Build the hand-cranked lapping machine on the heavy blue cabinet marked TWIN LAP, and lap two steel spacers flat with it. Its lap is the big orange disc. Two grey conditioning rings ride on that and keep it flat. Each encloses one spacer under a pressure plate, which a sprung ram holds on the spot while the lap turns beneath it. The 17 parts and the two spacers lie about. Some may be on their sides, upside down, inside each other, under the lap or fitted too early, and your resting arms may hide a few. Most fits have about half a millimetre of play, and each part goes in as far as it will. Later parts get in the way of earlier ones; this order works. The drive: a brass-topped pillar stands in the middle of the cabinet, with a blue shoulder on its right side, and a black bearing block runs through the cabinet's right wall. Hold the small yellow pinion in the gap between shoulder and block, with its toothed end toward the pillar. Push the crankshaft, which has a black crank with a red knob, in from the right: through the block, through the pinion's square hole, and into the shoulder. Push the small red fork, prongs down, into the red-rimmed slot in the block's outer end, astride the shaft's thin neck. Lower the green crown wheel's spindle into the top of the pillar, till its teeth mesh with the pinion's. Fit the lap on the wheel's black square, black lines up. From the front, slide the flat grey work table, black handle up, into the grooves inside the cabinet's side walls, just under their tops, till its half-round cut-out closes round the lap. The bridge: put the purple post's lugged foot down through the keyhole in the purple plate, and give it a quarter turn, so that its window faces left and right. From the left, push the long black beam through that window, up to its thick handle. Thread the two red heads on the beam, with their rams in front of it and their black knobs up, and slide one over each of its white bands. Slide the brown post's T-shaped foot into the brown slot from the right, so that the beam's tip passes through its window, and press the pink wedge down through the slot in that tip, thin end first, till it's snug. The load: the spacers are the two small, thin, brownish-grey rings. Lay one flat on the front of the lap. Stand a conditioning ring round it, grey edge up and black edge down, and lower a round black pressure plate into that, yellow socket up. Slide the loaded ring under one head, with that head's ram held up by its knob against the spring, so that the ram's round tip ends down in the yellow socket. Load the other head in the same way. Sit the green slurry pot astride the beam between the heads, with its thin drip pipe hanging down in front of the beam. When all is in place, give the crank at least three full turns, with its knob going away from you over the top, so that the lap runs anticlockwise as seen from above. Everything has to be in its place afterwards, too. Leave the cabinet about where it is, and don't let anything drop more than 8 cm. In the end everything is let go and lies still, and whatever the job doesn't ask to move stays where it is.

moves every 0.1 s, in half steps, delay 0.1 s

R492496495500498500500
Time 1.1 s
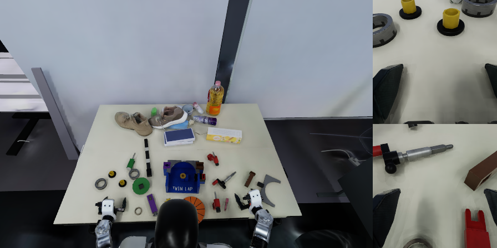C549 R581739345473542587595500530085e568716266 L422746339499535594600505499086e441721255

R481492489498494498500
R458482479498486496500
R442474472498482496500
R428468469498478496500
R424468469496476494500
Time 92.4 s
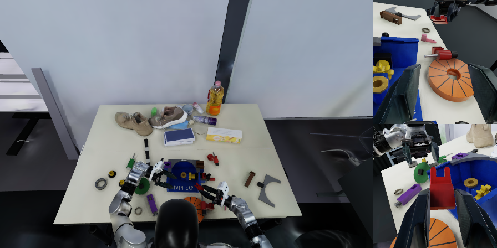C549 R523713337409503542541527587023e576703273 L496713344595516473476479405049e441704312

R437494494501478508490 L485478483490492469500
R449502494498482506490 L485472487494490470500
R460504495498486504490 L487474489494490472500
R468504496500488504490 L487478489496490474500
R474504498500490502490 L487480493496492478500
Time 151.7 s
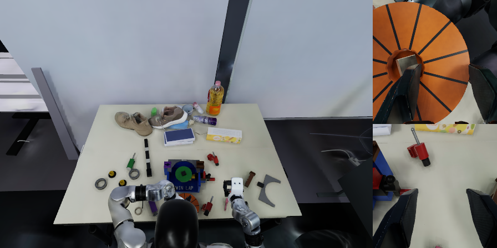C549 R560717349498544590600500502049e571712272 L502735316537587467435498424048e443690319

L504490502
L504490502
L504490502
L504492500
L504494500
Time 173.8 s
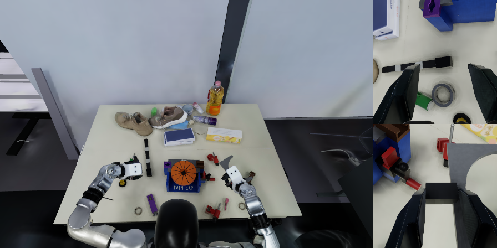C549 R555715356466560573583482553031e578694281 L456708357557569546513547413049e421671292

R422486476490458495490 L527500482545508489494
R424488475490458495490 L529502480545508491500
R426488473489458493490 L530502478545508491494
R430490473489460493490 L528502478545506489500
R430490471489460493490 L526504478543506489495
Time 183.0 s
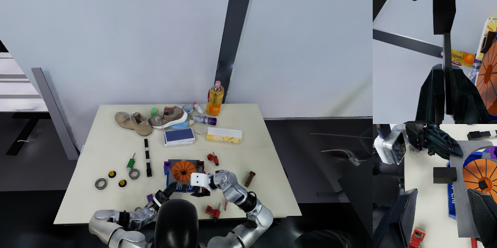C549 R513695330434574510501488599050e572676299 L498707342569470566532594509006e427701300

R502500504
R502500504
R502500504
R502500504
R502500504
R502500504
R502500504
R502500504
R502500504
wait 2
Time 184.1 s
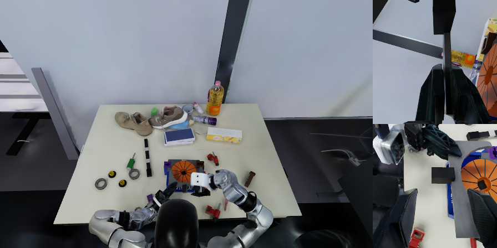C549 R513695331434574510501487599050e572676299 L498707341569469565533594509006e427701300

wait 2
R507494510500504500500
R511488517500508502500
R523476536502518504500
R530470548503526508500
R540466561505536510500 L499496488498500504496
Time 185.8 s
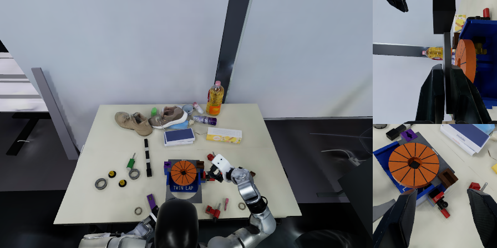C549 R535691353446561558565486575050e574681295 L496714325572496569505600501006e422706282

R545510515509542511500e507532483 L499572510495500508496
R547512515509542511500e507530481 L497562518492500505496
R543516509507540512500 L497538516494500500496
R541520509509540513500 L497522514
R544528501509542511500 L498510506
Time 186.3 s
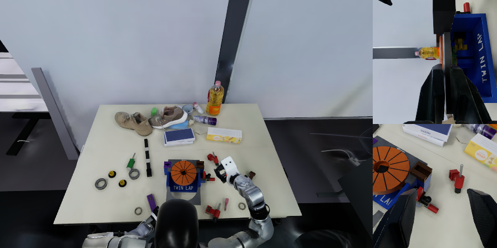C549 R546696356463553576587490549050e575691291 L496725329572499569499600501006e424708283

R546534495509542511500e505548460 L500506502
R543546483509540509500e510544439 L500506498
R535544479511534509500 L500506496
R515530483511524509500 L500504496
R513520487510518505500 L500504496
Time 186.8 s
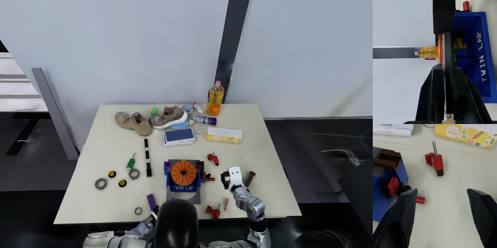C549 R556708354485549586598497519050e575703283 L496726329572499569500600501006e424708283

R513518487508514503500 L500504496
R511522485506512502500e496520466 L500504496
R509516487504510500500e498512472 L500504496e499504488
R503512492504508500500 L500504496e499504486
R500508494 L500504496
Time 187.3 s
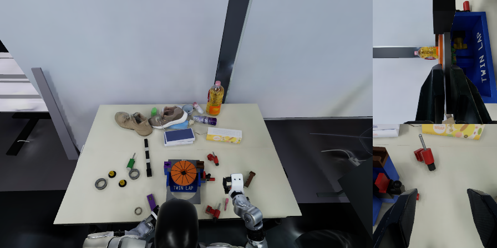C549 R559713351493545589600500508050e573709276 L496726329572499569500600501006e424709283

R499510492502504500500 L500504498
R499510492 L500506496
R499512492502504500500 L500504496
R501512492 L500504494
R497508492502502500500 L500504494
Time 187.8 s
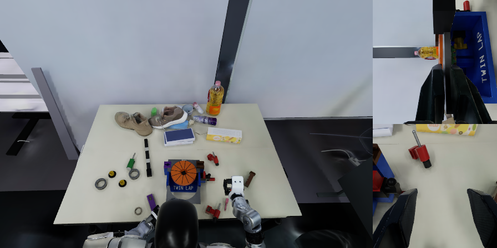C549 R560716350497545589600501503050e572711274 L496726330572499569500600501006e424709282

R496502494 L500504494
R494498496 L500504494
R494500496 L500504494
R494500496 L500502496
R494500496
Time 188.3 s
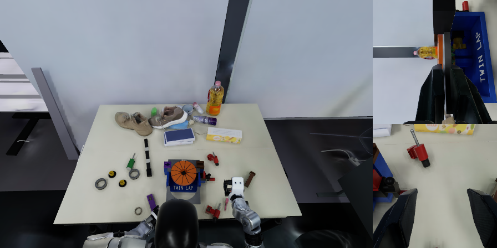C549 R561716350498544590600501502050e571712273 L496726329572500569500600500006e424709282

R494500496
R494500496
R494500496
R494502496
R494502496
R494500498
R494500498
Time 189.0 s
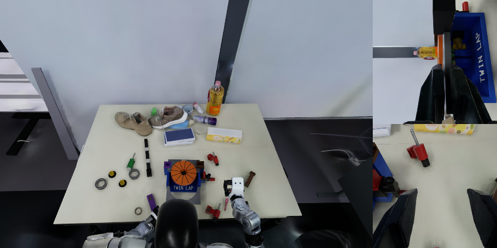C549 R561717350498544590600501502050e571712272 L496726329572500569500600500006e424709282

R494500498
R494500498
R494500498 L500500502500498498496
R494500498
R494500498 L498502504
R494500498 L500502506
R494500498 L503502508
R496502498 L503500510
L503498512
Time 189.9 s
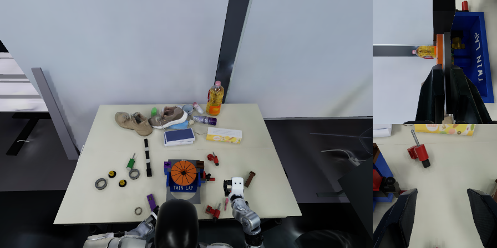C549 R561716350498544590600501502050e571712272 L496726330572500570501600499006e425709282

L501496514
L499494514
R498502498 L497496514
L495500514
L497500514
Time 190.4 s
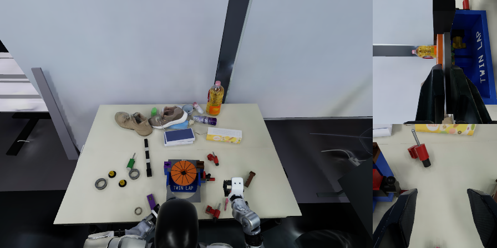C549 R560716349498544590600500502050e571712272 L496726331572500570501600498006e425709283

L499500514
L499500512
L501500512
L501498512
L501498512
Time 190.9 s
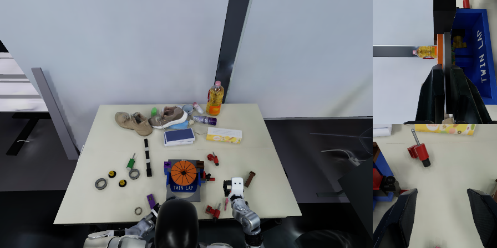C549 R560716349498544590600500502050e571712272 L496726332572500569501600499006e425709284

L501498510
L501498510
L501498508
L501498508
L500498506
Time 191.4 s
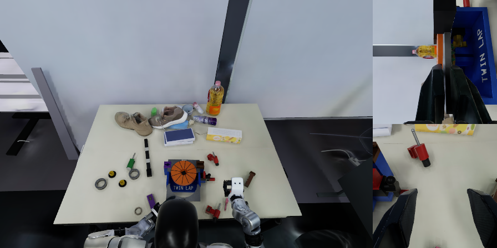C549 R560716349498544590600500502050e571712272 L496726333572500570501600499006e425709284

L500498506
L500498506
L500498504
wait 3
L500498504
L500498504
R488496495500496502500 L501500508
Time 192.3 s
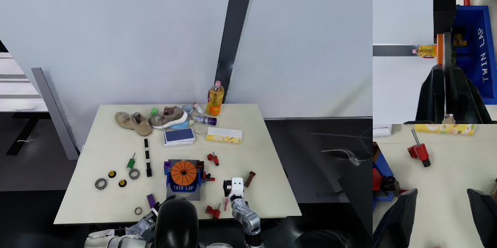C549 R560716349498544590600500502050e571712272 L496726334572500570501600499006e425709284

R477492490502492504500 L501500512
R454486475505484510500 L499500514
R439484466507478514500 L499498512
R450486474507482512500 L501498508
R446488474507480512489 L500500506
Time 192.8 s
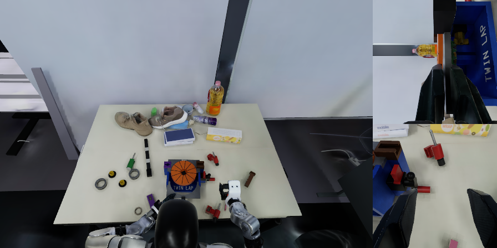C549 R553715345488541590599505511050e570713269 L496726336572500570501600500006e425709286

R438492470509478513489 L500500504
R429496463509474515493 L500500504
R429498463509474513484 L500498502500500500520
R431502463511474511485 L500498500500500500520
R429504463509476513492 L500500500500500500515
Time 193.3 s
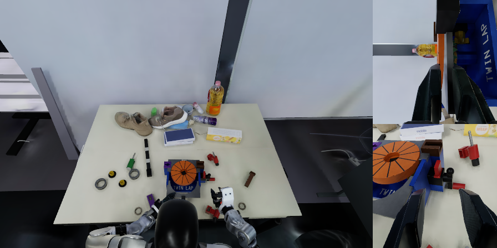C549 R539714338468534588595514529029e567716263 L496726337571500570501600500017e426710286

R429508463509474513485
R425510461509472513485e518460439
R427512463511474513492e532446444
R419508464513472517494
R417508464514474521495
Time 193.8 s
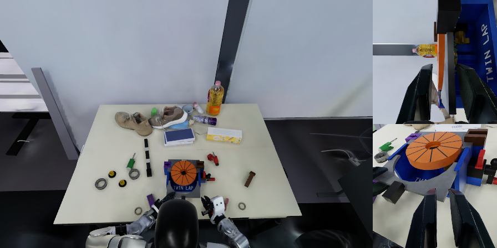C549 R525717329449527582586521547009e566713252 L496726337571499570501600500025e426709286

R423516461511474517500
R427528459509474513496 L494500494
R427536459509474513500 L489500489
R446528470505480510500 L489500489
R458522475505484508500e496502496 L478498477
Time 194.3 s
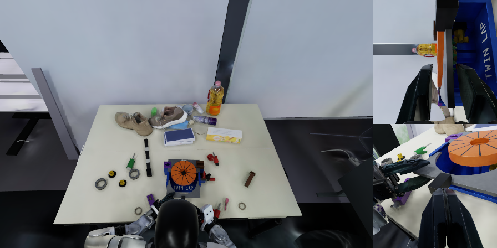C549 R510722322433513573573526563000e561716247 L495726336571500570500600500025e425708285

R466516478502488506500e500500498 L465500464
R475512484500492506500 L463500461
R483502491500496506500 L471496466
R491498493 L481494481498498496500
R492496495 L483496493496492496500
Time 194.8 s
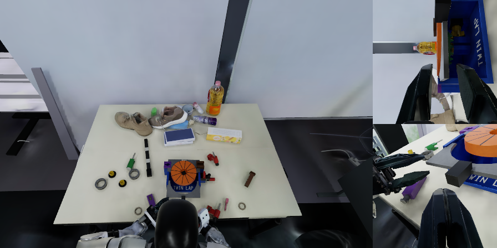C549 R506725319428510569569527567000e560716246 L488726330571500570500600500025e421703281

R492498495 L474498506491484493500
R494498494 L461500511487476491500
R494498494e508496503 L447500516483468487500
R494498494e508496505 L439498520481464485500
R492498495 L434496525481462483500
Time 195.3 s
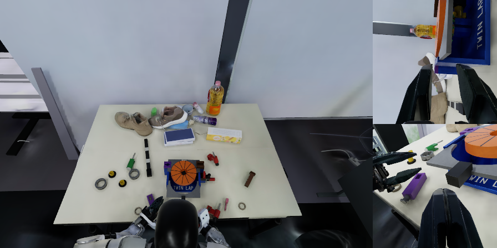C549 R506725319428510569569525568000e560716246 L481726332559501580507599493025e420700278

R492496497 L434498525481462481500e494488476
R492496497 L434498527480462479500e496490476
R494496496 L434496529480462477500
R494496494 L436492533482464475507
R494498494 L438496533480466475507
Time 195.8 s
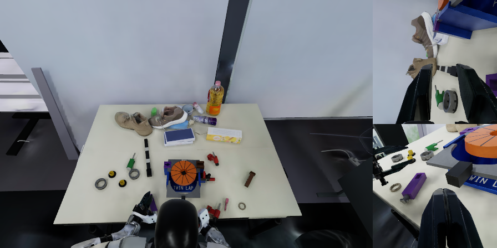C549 R506725319428510569569526568000e561715247 L467726337537506593523596484025e419698274

R494498494 L440498528480468473507
R494496496e508496505 L442498526480468471500
R494498494e508496505 L446498524480470469506
R492498495 L447496522482472467500
R492496497 L453498517482474467505
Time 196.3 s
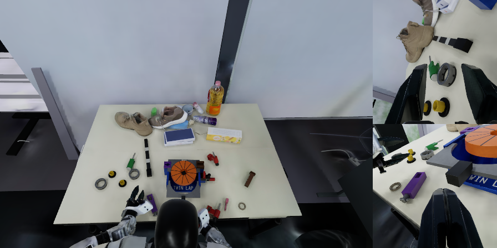C549 R506725319428510569569525568000e563714248 L454725343514516598549584479037e418695272

R494498496 L453498515482474467500
R494498496 L459496511481474465505
R494498494 L463496509481476463500
R494498494 L471494508483478461506
R494496494 L474492508485482459500
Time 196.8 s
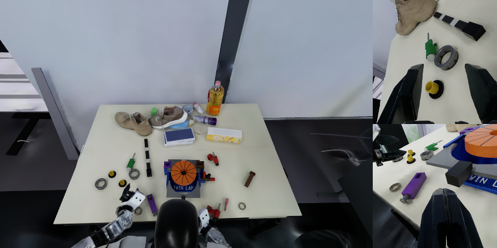C549 R506725319428510569569526568000e563714248 L446725345502527596571568480043e418694270

R494496494e508496505 L480490507485484459505
R494498494e508496505 L483488509485484459500
R492498495 L491486517485486457500
R492498497 L495486520485488457500
R494496496 L500480526487492457500
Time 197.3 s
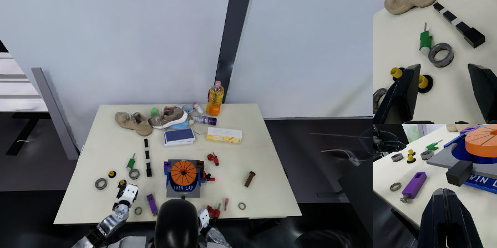C549 R506725319428510569569525568000e564714249 L444722347502538592591537483049e418694269

R494496496 L502482526489494461500
R494496496 L500484522492494471500
R494496496 L501488520494496478500
R494496496 L499490516495498482500
R494496496 L499492516495498484500
